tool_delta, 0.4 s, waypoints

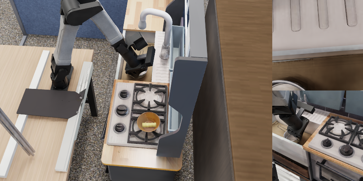R 0 1093 886, 46 89 -3, -16 6 -98, 5. Camera 1009, 0 81 59, 100 0 0

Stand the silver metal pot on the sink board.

R500501500500499500517
